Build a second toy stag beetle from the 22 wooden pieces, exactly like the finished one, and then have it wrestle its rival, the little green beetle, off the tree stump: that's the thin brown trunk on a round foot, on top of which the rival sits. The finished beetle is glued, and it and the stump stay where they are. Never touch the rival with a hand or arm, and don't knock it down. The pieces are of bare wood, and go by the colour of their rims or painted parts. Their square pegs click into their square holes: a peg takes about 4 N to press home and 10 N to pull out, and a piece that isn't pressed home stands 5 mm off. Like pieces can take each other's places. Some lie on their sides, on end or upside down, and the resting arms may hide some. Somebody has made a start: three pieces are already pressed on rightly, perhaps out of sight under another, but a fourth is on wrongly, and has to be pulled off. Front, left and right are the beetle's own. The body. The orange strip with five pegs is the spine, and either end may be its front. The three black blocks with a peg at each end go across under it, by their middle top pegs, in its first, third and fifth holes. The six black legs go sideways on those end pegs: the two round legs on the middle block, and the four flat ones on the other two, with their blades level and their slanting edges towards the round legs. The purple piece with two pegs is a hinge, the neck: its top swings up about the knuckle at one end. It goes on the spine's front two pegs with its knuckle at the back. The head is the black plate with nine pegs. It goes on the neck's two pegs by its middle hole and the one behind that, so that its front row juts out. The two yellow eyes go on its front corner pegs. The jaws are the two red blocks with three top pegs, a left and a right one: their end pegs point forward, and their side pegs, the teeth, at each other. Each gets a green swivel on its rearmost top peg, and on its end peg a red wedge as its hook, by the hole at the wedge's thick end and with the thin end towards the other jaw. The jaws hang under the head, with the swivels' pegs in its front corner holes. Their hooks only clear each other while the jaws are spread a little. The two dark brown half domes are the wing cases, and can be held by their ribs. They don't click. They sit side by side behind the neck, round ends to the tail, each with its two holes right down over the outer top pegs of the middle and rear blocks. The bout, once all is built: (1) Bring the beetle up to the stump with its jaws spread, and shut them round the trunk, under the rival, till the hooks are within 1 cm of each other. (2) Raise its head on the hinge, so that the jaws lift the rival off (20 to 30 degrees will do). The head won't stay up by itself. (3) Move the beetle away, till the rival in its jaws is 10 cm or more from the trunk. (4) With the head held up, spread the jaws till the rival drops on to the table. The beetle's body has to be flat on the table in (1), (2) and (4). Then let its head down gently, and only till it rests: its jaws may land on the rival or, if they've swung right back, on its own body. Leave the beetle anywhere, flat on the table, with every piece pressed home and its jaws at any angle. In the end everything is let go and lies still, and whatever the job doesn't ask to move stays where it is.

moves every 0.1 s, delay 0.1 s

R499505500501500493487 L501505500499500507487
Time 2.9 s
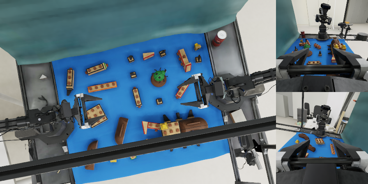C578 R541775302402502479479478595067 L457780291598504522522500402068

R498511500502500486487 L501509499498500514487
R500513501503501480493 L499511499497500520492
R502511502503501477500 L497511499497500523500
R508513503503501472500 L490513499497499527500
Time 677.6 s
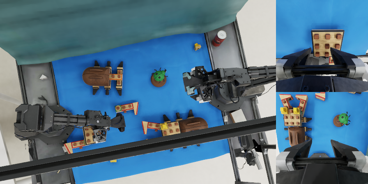C578 R555784311466594497480496598054 L438833269460591492521501402054

R494507499500500497500 L499502499
R495508500500501497500 L498502499
R495508500501501497500 L499502499
R494508500501501497500 L499502499
R494507500500501497500 L499502499
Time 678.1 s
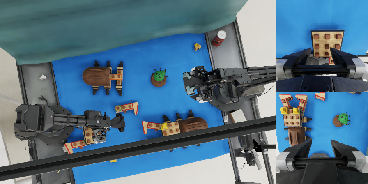C578 R555784311466594497480496598054 L438833269460591492521501402054

R495508500500501497500 L499502500
R494508499500501497500
R495507500500501497500
R494508500500501497500
R495508500500501496500 L498502499
R495508499500500497500
R495508500500500497500
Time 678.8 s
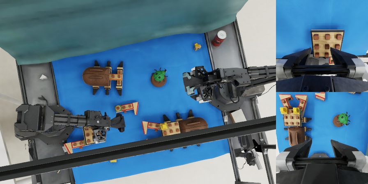C578 R555784311466594497480496598054 L438833269460591492521501402054

R495508500500501497500
R494508500500501497500
R494508500501501497500
R495507500501501497500
R495507500500501497500
R494507500
R495509500500501496500
R494507500
R495508500501500497500
R495507500500500497500
R494508500500501497500
R495508500500501497500 L500500501499499499500
R494507500501500497500 L499502502
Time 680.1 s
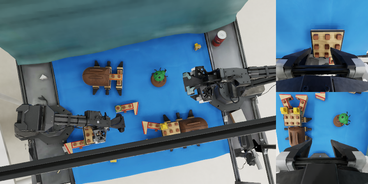C578 R555784311467594496480497598054 L437833269459591492521501402054

R494508500501501497500 L499503501
R494507500500501497500 L499504501
R495507500500501497500 L498504501
R495508500500501497500 L497505500
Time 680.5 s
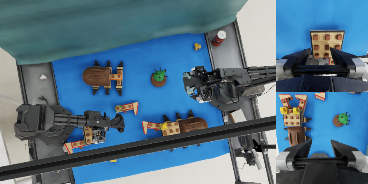C578 R555784311467594497480496598054 L437834269460591491521500402054

R494508500500500497500 L498505500
R495508499500500497500 L498505500
R495507499500501497500 L498504500
R495507500501501497500 L498505500
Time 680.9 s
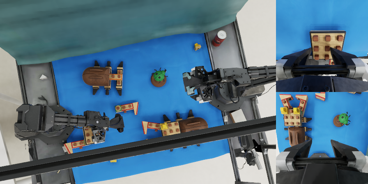C578 R555784311466594496480497598054 L436836269460591491522500402054

R495508500501500497500 L497505500
R495508501500501497500 L498504500
R495507500500501497500 L499503500
R495507500501501497500 L500500500
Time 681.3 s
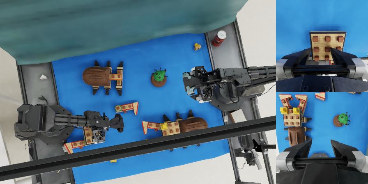C578 R555784311466594497480496598054 L436837269460591491522500402054

R495508500500501497500
R495508500500501497500 L500500500
R495508499500500497500
R495508499500501497500
R494508500500501497500
R494508500500501497500
R495507500500501497500 L501500500500500500460
R495507500500501497500 L500500501500500500460
R495507501501501497500 L501500501500500499460
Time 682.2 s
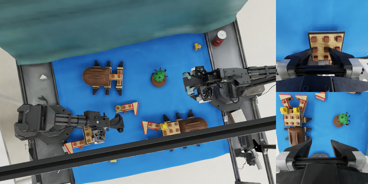C578 R555784311466594497480496598054 L436837269460591491522500402045

R495508500500501497500 L500500500500500499460
R495508499500500497500 L501500501500499499460
R495508500500501497500
R495507500501501497500
R495507499500500497500
R495508500500501496500
R495508500500501497500
R495508500500501497500
R494507500501500497500
R495508500500500497500
R495508500500501497500
R494508500501501497500
R495507500500501497500
R494508500500501497500
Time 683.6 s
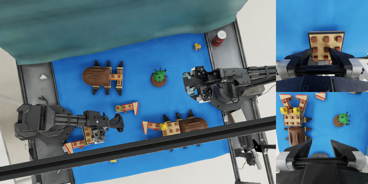C578 R555784311466594497480496598054 L436837269460591490522499403045

R495507501500501497500
R494507500501500497500
R494508500501501497500
R495508500500501497500
R494508500500501497500
R494507500500501497500
R495507500500500497500
R495507500500501497500
R495507500500501497500
R494508500500501497500
R494508501501501497500
R495508500500501497500
R495508500501501497500
R495507500501501497500 L500491500
R494508500501500497500 L500481499
R495508499500500497500 L501469499501499500490
R494508500500501497500 L502461498501497500490
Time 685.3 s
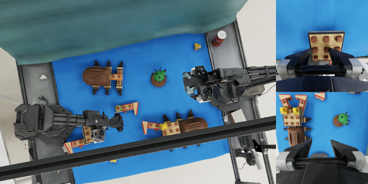C578 R555784311466594497480496598054 L436834270461592491522500402045

R495508499500501496500 L509467502505486497490
R495508499500500497500 L514476506509476495490
R495508500500500497500 L519484510511469494490
R494508500500501497500 L520487511511467493490
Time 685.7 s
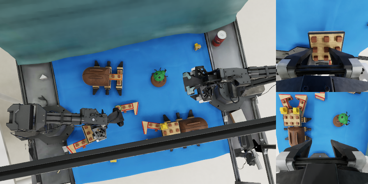C578 R555784311466594497480496598054 L439825271465594492541507409045

R495508499500501497500 L522488512510466492490
R495508500501501496500 L522487513510466492490
R495507501501501497500 L522487513510466492490
R495508500500501497500 L520488514509465492490
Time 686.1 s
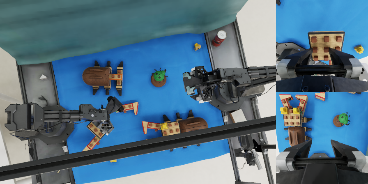C578 R555784311466594497480496598054 L445822276476597493576515437045

R495507499500500497500 L520487515508466491490
R495508500500501497500 L521487515507466490490
R495508499500501497500 L520486515506465490490
R495507500500501497500 L520487516506466490490
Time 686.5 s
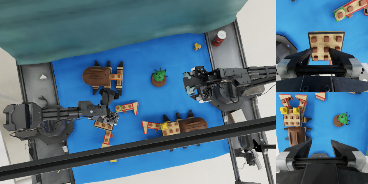C578 R555784311466594497480496598054 L452820282487599497597512478045

R495508500500500497500 L518490515505469491490
R494507500500501497500 L517494514504472491490
R495508500500501497500 L512508507502484494490
R495507500500501497500 L508520502501494497490
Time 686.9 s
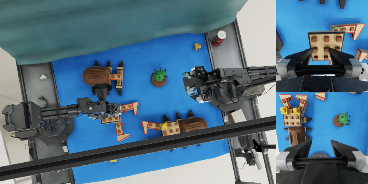C578 R555784311466594496480497598054 L457819288498600501599502515045

R494508500501501497500 L502526498
R495508500501501497500 L500526497
R495507500501500497500 L500516495
R495508499500500497500 L500507497
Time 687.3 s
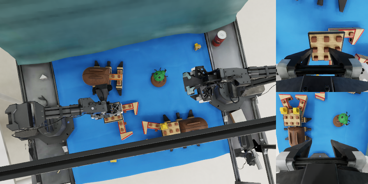C578 R555784311466594497480496598054 L459826289500600502598500518045

R495508499500500497500 L500503495
R494507500500501497500 L499503495
R494508500500501497500 L499504495
R495508499500500497500 L499504496
R495507499500500497500 L500504495
R495508500500501497500 L499504496
R495508500500501497500 L500503495
R495507500500501497500 L499503495
R495508500500500497500 L500503495
R495508500500501497500 L500503495
R495508500501501497500 L499504496
R495508501501501497500 L500503495
R495508500500501497500 L499504495
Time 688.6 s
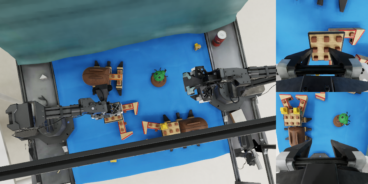C578 R555784311466594497480496598054 L459827289500600502598500518045

R495508500500500497500 L499503495
R495508500500500497500 L499503496
R495508500500501496500 L500504495
R495508500500501497500 L499504496
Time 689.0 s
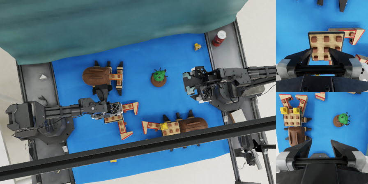C578 R555784311466594497480496598055 L459827289500600502598500518045

R495507500500501497500 L500503496
R495507500500501497500 L499504495
R495508500500501497500 L499504495
R494508500500501497500 L499504496
R495508500501501496500 L499504496
R495508500501501496500 L499504496
R495507501500501497500 L501504494499500500490
R494507499 L501505491
R494507500500501497500 L501506490498500501490
R494508500500501497500 L500500500500500500490
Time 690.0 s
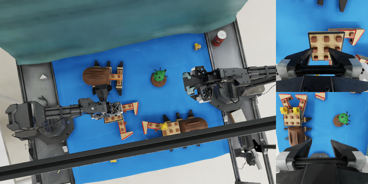C578 R555784311467594497480496598055 L459827289501600502598499519045

R494507500 L500500500
R494507500500501497500 L500499498
R494508500 L499498498
R494508500501500497500 L499499498
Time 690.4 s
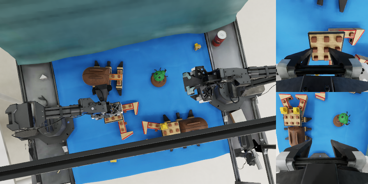C578 R555784311467594496480497598055 L459827289501600502598499519045

R495508500500500497500 L499498498
R494507500 L499499498
R495507500500501497500 L500498497
R494507500501501497500 L500498497
R494507500501501497500 L500498497
R494507500500501497500 L502498495499500501490
R494507500500501497500 L503498491498501501490
R494507500 L503498491
R494507500500501497500 L504499490497501502490
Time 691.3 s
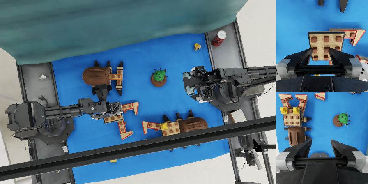C578 R555784311467594497480496598055 L458827289500600501598499519045

R495507499 L505499489497501502490
R495508499500501497500 L504501490498502501490
R494507500 L501503491
R495508499500500497500 L500504492499501501490
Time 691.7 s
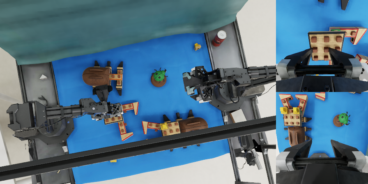C578 R555784311467594497480496598055 L459827288499600500598501519045

R495507500 L500505493
R495507500 L499505494
R494507500500501497500 L499505494
R494507500501501497500 L499505495
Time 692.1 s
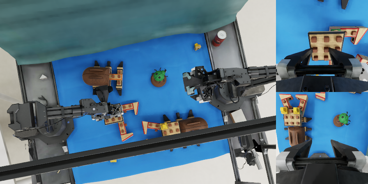C578 R555784311467594496480497598055 L459828287499600500598501519045

R495508500501501497500 L499505494
R495508500501501497500 L499506494
R495507499500501497500 L500505495
R494507499500500497500 L499506494
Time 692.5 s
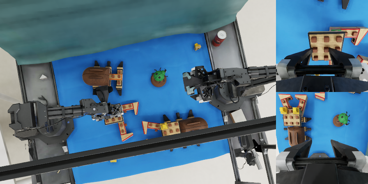C578 R555784311467594497480496598055 L459830287499600500598501519045

R494507500500501497500 L500505493
R494507499 L500505494
R494507499500500497500 L500505494
R495508500500501497500 L499506494
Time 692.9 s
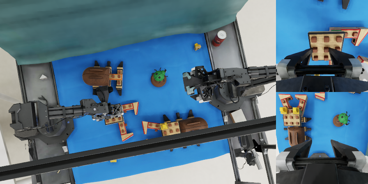C578 R555784311467594497480496598055 L459831288500600500598500519045

R494507500500501497500 L500500500500500500490
R494507499 L500500500
R494507499 L500500499
R494507500 L499500498
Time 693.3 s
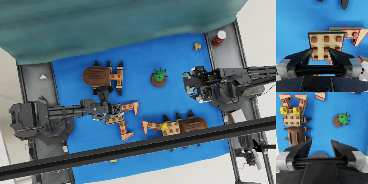C578 R555784311467594497480496598055 L459831288500600500598500519045

R494508500501500497500 L499499498
R495508500500500497500 L499501498498500502490
R494507500500501497500 L499502498497501503490
R495507499500501497500 L500503495497501503490
R495508500501500497500 L500503492498501502490
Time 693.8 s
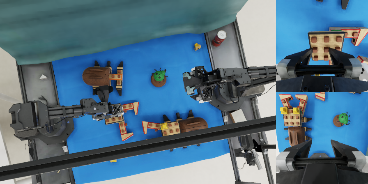C578 R555784311467594497480497598055 L459831288500600499598500518045

R494507500 L501503492
R494506500 L501503491
R495507500500501497500 L501502495
R494507499 L499503498499500502490
R495508500500501497500 L500502498
R494507500 L500502498
R494506500 L499503499
R494507499500500497500 L500503496
R495507499500500497500 L501503493498501502490
R495507500501500497500 L501503492498501502490
R495507500501501497500 L502503492
R495507500501501497500 L501503492
R495508500500501497500 L499505493
R494506500 L497508494499501503490
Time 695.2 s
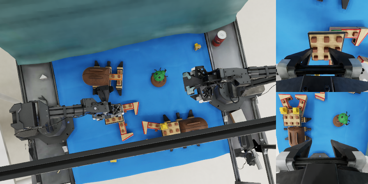C578 R555784311467594497480496598055 L459831288499600499598501518045

R494507499 L495509494499501503490
R494507500 L495510494498500503490
R495508500500500497500 L500500500500500500490
R495507499500500497500 L500500500
R495508500501501497500 L499502499
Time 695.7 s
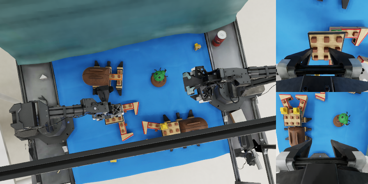C578 R555784311467594496480497598055 L459831288499600499598501518045

R495509500501501496500 L499502499
R495508500500501497500 L499497499
R495507499500500497500 L501491500500500499490
R495508499500500496500 L501489499
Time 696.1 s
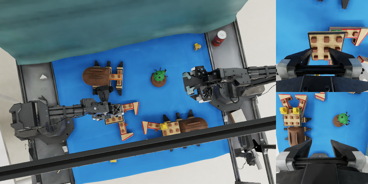C578 R555784311466594497480496598055 L459831288499600499598501518045

R495508500500501497500 L502488499
R495507499500501497500 L503487498
R494508500501501497500 L504486498
R495507500501501497500 L503492497498501500490
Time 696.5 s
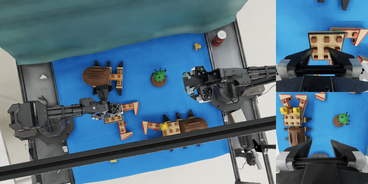C578 R555784311467594497480496598055 L458829288499600499598501519045

R495507500500500497500 L504496495496501501490
R494507499 L504497496496501501490
R495507499500500497500 L503498497
R495508500500501497500 L503498496
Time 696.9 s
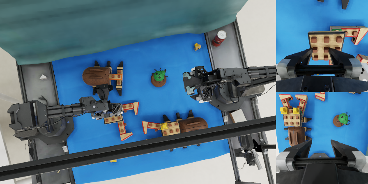C578 R555784311467594497480496598055 L459828288498600496598502518045

R494507499 L503498497
R495508500500501497500 L503499497
R495508499500501497500 L503499496
R495508500500500497500 L503498496
R495507500500500497500 L504498497
R495507500501501497500 L503498496
R495507500501501497500 L503498497
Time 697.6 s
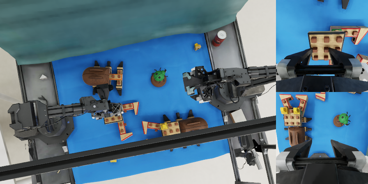C578 R555784311467594496480497598055 L459828288498600496598503518045

R495507500501501497500 L503498497
R494507499500500497500 L504498497
R494507499500500497500 L503498497
R495507500500501497500 L504497497
R495508499500501497500 L503498497
R495508499500500497500 L503498497
R494507500 L503498497
R495507500500501497500 L503498496
R495508500501500497500 L503498497
R495508500501501497500 L503497497
R495508500501501497500 L503498497
R494508500500501497500 L504498496
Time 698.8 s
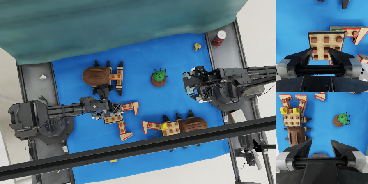C578 R555784311466594497480496598055 L459828288498600496598503518045

R495507500500501497500 L503498496
R495507500500501497500 L504497497
R495508499500500497500 L503498497
R495507499500500497500 L502501496500500500490
R495507499500501497500 L501503496
R495507500500501497500 L500504495501501500490
R495508500500500496500 L499505494
R495507500500501497500 L500506493501502500490
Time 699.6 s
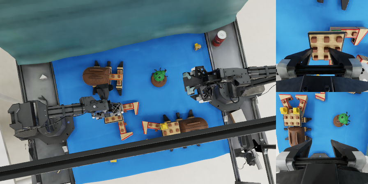C578 R555784311466594497480496598055 L459829289499600497598502518045

R495507500500501497500 L500504494
R494507500 L500503494
R494507500 L501500495
R494507500500501497500 L499501494
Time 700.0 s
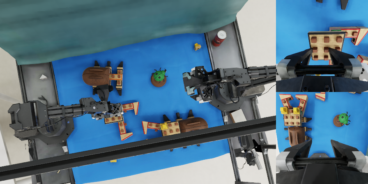C578 R555784311467594496480497598055 L459830288500600499599501517045

R494507500 L500501495
R494507501501501497500 L500501494
R494508500501501497500 L501500495
R494508501501501497500 L500501494
R494507500 L500500494
R495508499500500497500 L500500495
R495508499500500497500 L500500495
R495508500500501497500 L500500494
R494507499500501497500 L500500494
R495508499500500497500 L500501494
R495507500500501497500 L500501494
R494507500500501497500 L500501495
R495507499500500497500 L500500495
R495508500500501497500 L500500495
R494508500500501497500 L501500494
R494508500501501497500 L499501495
R495508500500501496500 L501500495
R495507501500501497500 L499501495
R494508500500501497500 L500501495
R494508500501501497500 L499501494
R495508500500501497500 L500500494
R495508500500501497500 L503498494498500500490
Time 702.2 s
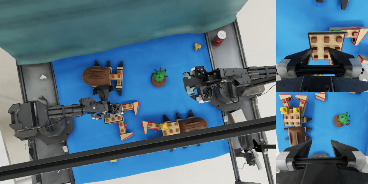C578 R555784311466594497480496598055 L459830288500600499599501517045

R494507500500501497500 L504495494497500500490
R495508499500500497500 L504496494
R495507499500500497500 L505496495497499500490
R495507499500500497500 L505496495
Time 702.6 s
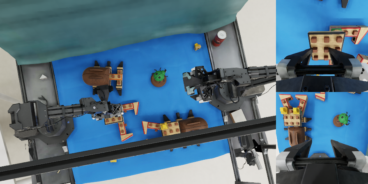C578 R555784311466594497480496598055 L459829287500600497598501517045

R494508500501501497500 L503499496
R494507500 L501503496
R495508501500501497500 L500503496
R494507500500501497500 L499504495498501501490
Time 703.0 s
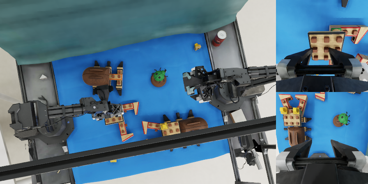C578 R555784311466594497480496598055 L459829287500600496598500518045

R494508500500501497500 L499505495
R494507500 L499505496
R495508500500500497500 L499506496
R495508500501500497500 L499505496
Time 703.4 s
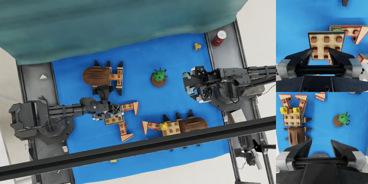C578 R555784311466594497480496598055 L459830287500600495598501518045

R495507500500501497500 L499505496
R495507500500501497500 L498506496
R495507500500501497500 L500500500500500500490
R495507500500501497500 L500500500
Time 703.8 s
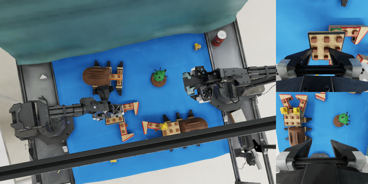C578 R555784311466594496480497598055 L460831287501600495598499518045

R495508500501500496500
R495507500501500497500 L500500497
R495507500501501497500 L500501497
R494507500500501497500 L501500498
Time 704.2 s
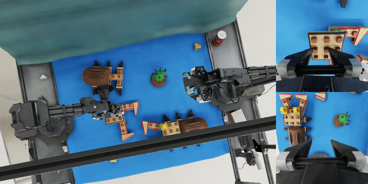C578 R555784311467594497480496598055 L460831288501600496598499518045

R494508500500501497500 L501500497
R494507500500501497500 L500500497
R494507499500501497500 L500502498499501502490
R494507500 L500504498499502504490
R495508499500500497500 L498503500500502503490
R494507500 L496503501500500503490
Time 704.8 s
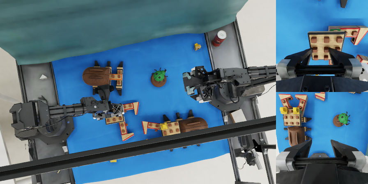C578 R555784311467594497480496598055 L460831288501600496599500517045

R495508499500501497500 L494504500
R495508500500501497500 L494504498
R495507500501501497500 L495503495499501502490
R495508500501501497500 L495503495
R494508500500501497500 L495503494
R495507499500500497500 L495502493
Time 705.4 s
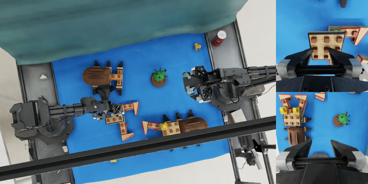C578 R555784311466594497480496598055 L460831288500600496599500517045

R495507500500500497500 L494503495
R495507500500501497500 L494502499500500502490
R495508499500501497500 L494503500
R494507500 L495502500
R494508500501500497500 L494502501
R494508500501501497500 L494503498
R495507500500501497500 L495503495
R495507499500500497500 L495503494
R495508500500501497500 L495502493
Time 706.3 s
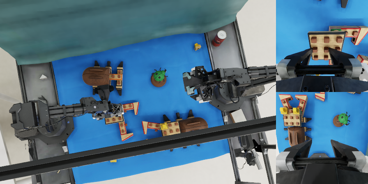C578 R555784311466594497480496598055 L459831288500600496599500517045

R495507499500500497500 L495503492
R495507500500500497500 L496502496
R495508500500501497500 L496501500
R495508500501501496500 L496501500
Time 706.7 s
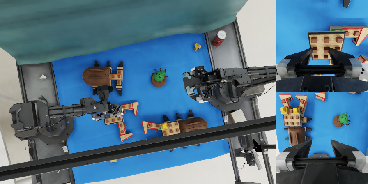C578 R555784311466594496480497598055 L458832287499600496599501517045

R495507500501501497500 L496501501
R495508500500501497500 L497500502
R495508500500501497500 L498503499
R494507500 L499505495
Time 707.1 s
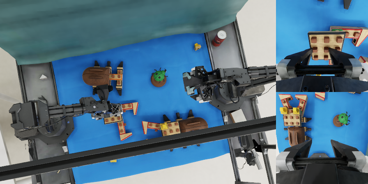C578 R555784311466594497480496598055 L458832288499600496599502517045

R495508500500501497500 L500507494498500502490
R494508500500500497500 L501506494
R495507500501500497500 L499507494499501503490
R495508500501501496500 L499506494
